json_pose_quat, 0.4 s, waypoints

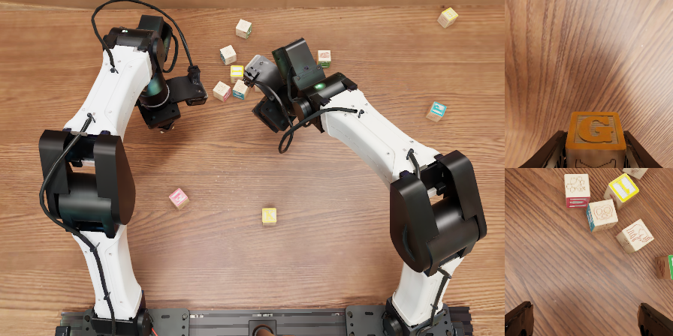R 434 -11 113, 41 34 -85, 77 -63 12, 65. L 408 208 90, -2 1 -100, -90 -43 2, 29. Camera 16 33 895, 33 -1 -94, -1 -100 1
{"right": {"position": [0.434, -0.011, 0.113], "rotation": [0.064, -0.862, -0.424, -0.271], "gripper": 0.065}, "left": {"position": [0.408, 0.208, 0.090], "rotation": [0.002, 0.845, -0.534, -0.012], "gripper": 0.029}}

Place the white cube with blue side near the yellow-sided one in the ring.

{"right": {"position": [0.543, 0.002, 0.132], "rotation": [0.157, -0.675, -0.644, -0.326], "gripper": 0.066}, "left": {"position": [0.375, 0.087, 0.115], "rotation": [-0.011, 0.748, -0.663, 0.026], "gripper": 0.018}}
